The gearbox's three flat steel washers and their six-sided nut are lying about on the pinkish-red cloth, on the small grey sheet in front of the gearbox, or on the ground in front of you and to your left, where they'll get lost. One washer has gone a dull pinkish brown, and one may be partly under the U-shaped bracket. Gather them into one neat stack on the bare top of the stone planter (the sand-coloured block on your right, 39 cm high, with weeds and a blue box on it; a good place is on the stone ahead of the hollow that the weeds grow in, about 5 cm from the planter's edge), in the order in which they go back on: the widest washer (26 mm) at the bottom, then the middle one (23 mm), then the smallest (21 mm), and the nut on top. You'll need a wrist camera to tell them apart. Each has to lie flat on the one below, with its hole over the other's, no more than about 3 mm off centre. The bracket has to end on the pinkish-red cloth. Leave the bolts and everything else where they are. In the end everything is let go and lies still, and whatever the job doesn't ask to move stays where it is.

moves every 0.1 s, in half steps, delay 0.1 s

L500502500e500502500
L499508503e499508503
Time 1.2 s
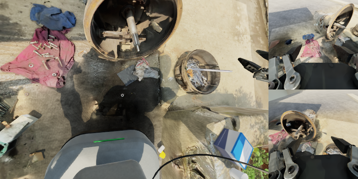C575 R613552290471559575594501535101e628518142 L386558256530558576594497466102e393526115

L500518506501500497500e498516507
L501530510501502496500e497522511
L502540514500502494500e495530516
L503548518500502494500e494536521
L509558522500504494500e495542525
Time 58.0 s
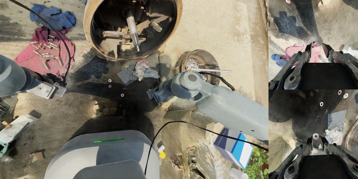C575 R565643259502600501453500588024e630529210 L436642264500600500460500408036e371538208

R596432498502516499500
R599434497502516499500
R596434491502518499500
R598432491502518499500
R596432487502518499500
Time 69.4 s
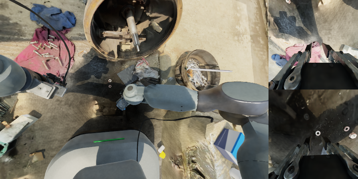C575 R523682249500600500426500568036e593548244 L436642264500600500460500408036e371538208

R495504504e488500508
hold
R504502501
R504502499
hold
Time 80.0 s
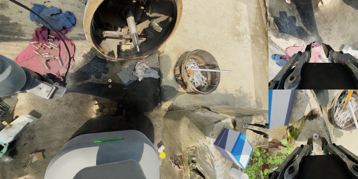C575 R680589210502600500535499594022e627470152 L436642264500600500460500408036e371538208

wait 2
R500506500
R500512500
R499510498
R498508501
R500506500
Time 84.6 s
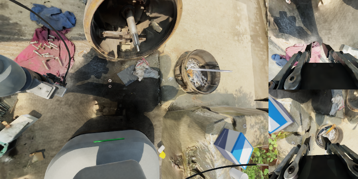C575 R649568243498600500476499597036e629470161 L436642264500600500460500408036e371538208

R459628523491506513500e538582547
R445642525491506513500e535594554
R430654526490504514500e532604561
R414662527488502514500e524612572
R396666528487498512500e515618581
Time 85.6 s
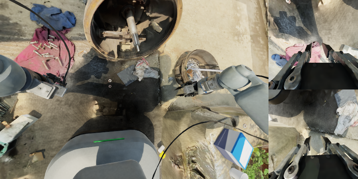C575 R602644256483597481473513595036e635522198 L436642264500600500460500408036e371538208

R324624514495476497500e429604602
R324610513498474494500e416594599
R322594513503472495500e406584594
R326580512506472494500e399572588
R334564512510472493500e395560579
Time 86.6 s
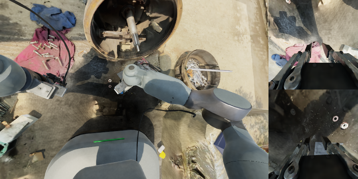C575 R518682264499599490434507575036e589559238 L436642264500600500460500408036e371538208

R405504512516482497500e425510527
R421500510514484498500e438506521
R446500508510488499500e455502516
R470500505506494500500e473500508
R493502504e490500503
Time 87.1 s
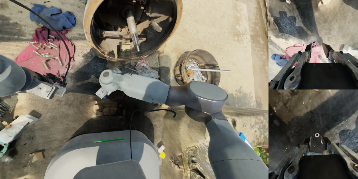C575 R497683266500600501425499566036e573561244 L436642264500600500460500408036e371538208

hold
hold
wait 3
R501510504
R500518506
R501518502
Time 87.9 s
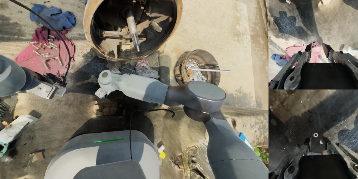C575 R497684267500600503425499566036e571561245 L436642264500600500460500408036e371538208

R502516499
R502516499
R502516499
R502516499
R500512500
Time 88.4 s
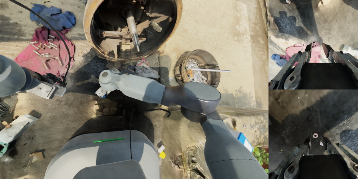C575 R497688268501600503425499566036e570562244 L436642264500600500460500408036e371538208

R501508497
R501504497
R501502496
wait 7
R501498497
R501502497
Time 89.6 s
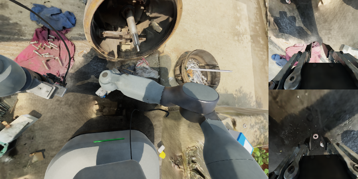C575 R497689267501600503424499566036e569563243 L436642264500600500460500408036e371538208

R502506499
R502506499
hold
R498502501500500500479
R498502501500500500479
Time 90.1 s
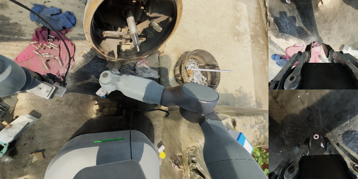C575 R497689267501600502424499566034e569563243 L436642264500600500460500408036e371538208

R500502500499500498484
R500500500500500500495
R498500501500500500495
hold
R500502500500500500506
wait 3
R498492501
R498484501
R531456499500504500500
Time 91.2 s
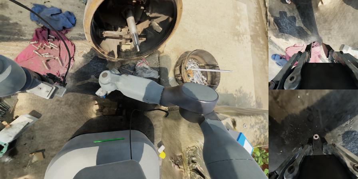C575 R497689267501600502424500565020e570562243 L436642264500600500460500408036e371538208

R563430501500510500500
R587424503501514502500
R581426498501514504500
R588432494501514502500
R589432496501514502500
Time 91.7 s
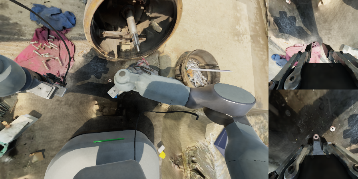C575 R517675266502600502431500573020e590554241 L436642264500600500460500408036e371538208

R587430498501514502500
R590430499501514502500
R590432499501514502500e585452449
R592432499503514501500e578452442
R589434498503514501500
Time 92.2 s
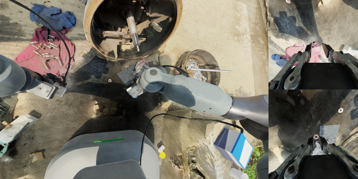C575 R541659265502600502441500581020e613541231 L436642264500600500460500408036e371538208

R589434496500514500500
R592432499500516500500
R594430498503516501500
R594432494503516501500
R592432493501516502500
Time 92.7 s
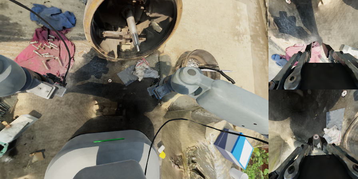C575 R566643263502600501453500588020e629526215 L436642264500600500460500408036e371538208

R591432491500516500500
R594432492502518499500
R592434486503518501500
R594434486502518499500
R593434482502518499500
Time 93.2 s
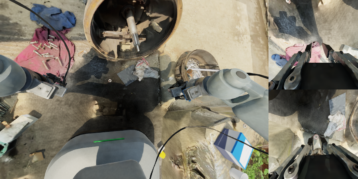C575 R589628259502600500467500594020e637511195 L436642264500600500460500408036e371538208

R591432482502518499500
R594432479502520499500
R594432479502520499500
R597434476502520499500
R595434477502522499500
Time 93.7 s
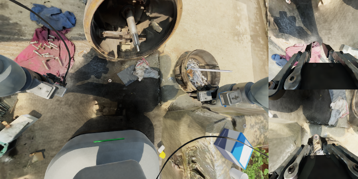C575 R612612252502600500483500598020e639500175 L436642264500600500460500408036e371538208

R597434474502522499500
R597434474504522499500
R597434470503522497500
R595434469501522497500
R592434467502522499500
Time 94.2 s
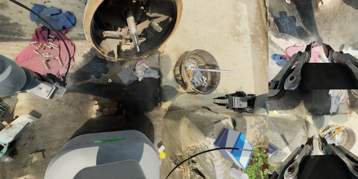C575 R636597243502600500501500600020e635492159 L436642264500600500460500408036e371538208

R594434467502524499500e483468465
R596434464502524499500e483464472
R598434459501524497500
R598434457501524497500
R594434458502524499500
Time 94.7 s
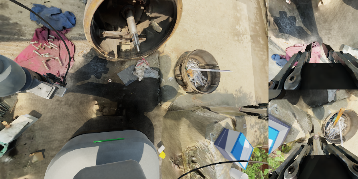C575 R658581234502600500520500598020e632486151 L436642264500600500460500408036e371538208

R595434460502524499500e489462499
R596432460501524497500e490454507
R563456474499514496500
R525484492
R501498502
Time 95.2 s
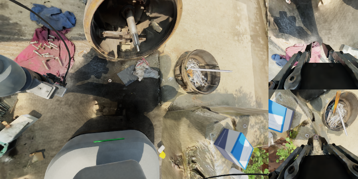C575 R677568225503600499536500593020e630480150 L436642264500600500460500408036e371538208

hold
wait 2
R503512495e498494501
R509548476e494480502
R514586445e489462504
R513600421e486454509
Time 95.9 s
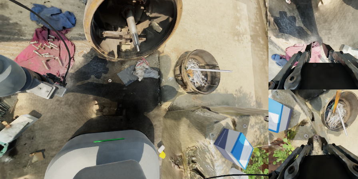C575 R678574224503600501535498594020e629477150 L436642264500600500460500408036e371538208

R506588412e486456510
R502556432e490468507
R500524465e495486504
R499506490
hold
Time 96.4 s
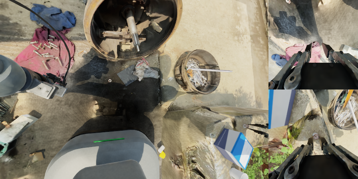C575 R680589210503600500535499594020e627470152 L436642264500600500460500408036e371538208

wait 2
R499506498
R497512499
R497510499
R498508501
R500506500
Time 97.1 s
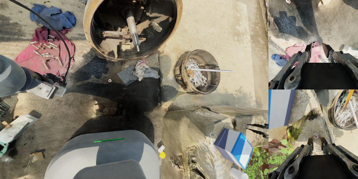C575 R680590210503600500535499594020e627470152 L436642264500600500460500408036e371538208

R500506500
hold
hold
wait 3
R500500500500500500514
R500500500500500500511
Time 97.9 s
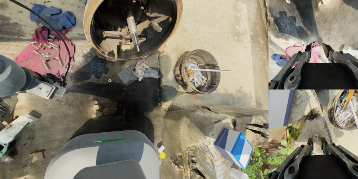C575 R679591210503600499535500594021e627470153 L436642264500600500460500408036e371538208

R500500500500500500508
hold
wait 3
R500498500500500500506
R500496500500500500506
R500484500500500500505
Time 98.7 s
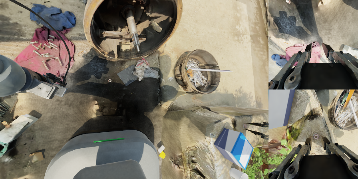C575 R679591210503600499535500594033e627470152 L436642264500600500460500408036e371538208

R501472502
R484444522502490499500
R466426540503478501500
R449428560503468501500
R441440566500464500500
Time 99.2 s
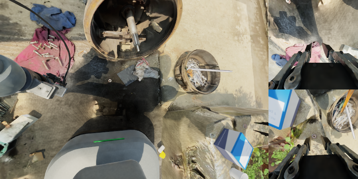C575 R676580214502600500527500596036e625468150 L436642264500600500460500408036e371538208

R434446571500462500500
R434444571502460499500
R434446571502460499500e498478520
R434446571500460500500e499474530
R437446568500460500500
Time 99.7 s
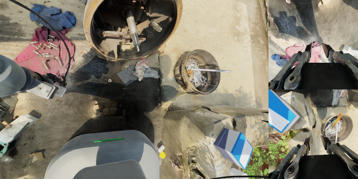C575 R660566230502600501494499600036e625465152 L436642264500600500460500408036e371538208

R438444569500462500500
R459468542500476500500e499484523
R484488517502492499500e493478513
R501498496
hold
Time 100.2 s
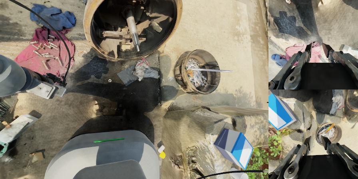C575 R651558240502600501474499597036e625462157 L436642264500600500460500408036e371538208

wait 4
R499506503e503504503
R496520508499502504500e511514507
R490544514500504508500e521530514
R484570517499508511500e529546520
R477592522498510513500e536560529
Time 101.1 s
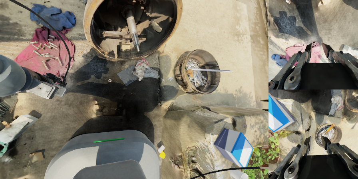C575 R649563242499600501476498597036e627467160 L436642264500600500460500408036e371538208

R467612529497510518500e539574538
R456628533495512518500e539588546
R440642537493512519500e538598555
R423654541493510519500e533608565
R406662542491508518500e523616575
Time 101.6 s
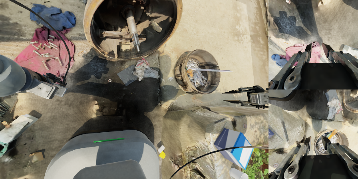C575 R638594251484599499486499599036e636487171 L436642264500600500460500408036e371538208

R387668541488506516500e512622586
R368668541485504513500e500624596
R354664537484500509500e484626603
R339658533487496506500e468624606
R329650528489490504500e453616611
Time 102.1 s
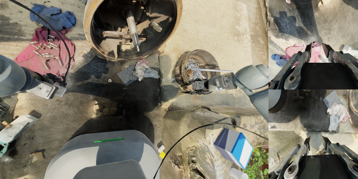C575 R606635262474596489489508599036e636517194 L436642264500600500460500408036e371538208

R321638524489486499500e435610614
R320624522492484494500e420600615
R321608518496480493500e408588610
R325592516499478490500e396576605
R331578517505476488500e388564597
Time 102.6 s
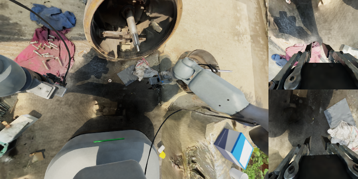C575 R560667267479596480477515596036e618543221 L436642264500600500460500408036e371538208

R338562517509474487500e383550589
R350550517510474486500e382538578
R360536522515474487500e383528570
R375526524517476488500e390518557
R388516522517478488500e397512546
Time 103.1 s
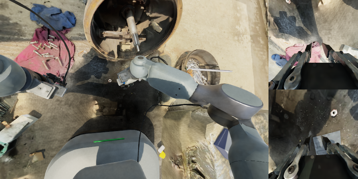C575 R521680272493599486458509590036e590554242 L436642264500600500460500408036e371538208

R402508522518480490500e407506537
R417502522517484493500e421500529
R437500519515486493500e436498522
R453498517511490495500e452498515
R474498510507494496500e471498509
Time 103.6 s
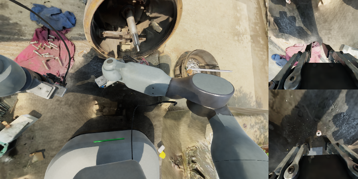C575 R498682276500600500445501584036e570556250 L436642264500600500460500408036e371538208

R492500507e489498504
R501502504
hold
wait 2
R503506501
R503510503500498500500
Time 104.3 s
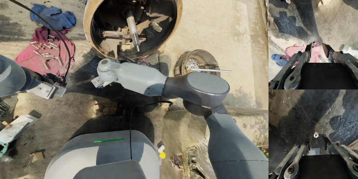C575 R496682277502600502444500583036e566556250 L436642264500600500460500408036e371538208

R505512503
R504514501
R504516501
R503514501500498500500
R503514501
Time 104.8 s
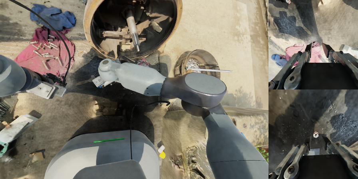C575 R497685278502600502443499582036e565557250 L436642264500600500460500408036e371538208

R502516499e498518486
R501516497e499520484
R498514494
R497512499
R498510501
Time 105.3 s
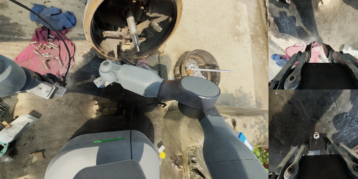C575 R498688278502600502442499582036e565560248 L436642264500600500460500408036e371538208

R498508501
R498508501
R497508499
R497506499
R500500500
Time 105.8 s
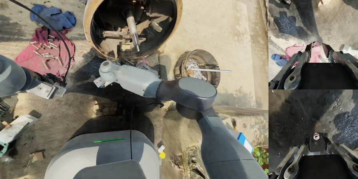C575 R498690278502600502443499582036e563561247 L436642264500600500460500408036e371538208

hold
R500498500
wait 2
R503500501
hold
R503502501
R501500502500500500480
R501500502500500500480
R501500502500500500485
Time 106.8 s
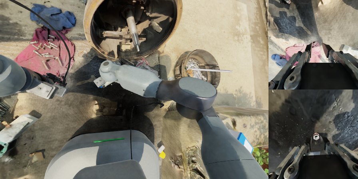C575 R497690278502600502442499582026e563561247 L436642264500600500460500408036e371538208

R501500502500500500495e500508494
Re500508494
hold
R501502497500500500506
hold
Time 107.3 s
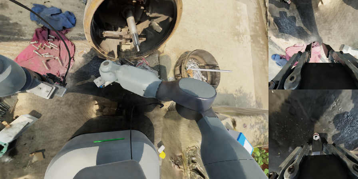C575 R497690279502600502443499582021e564561246 L436642264500600500460500408036e371538208

hold
hold
hold
R500492500
R500484500
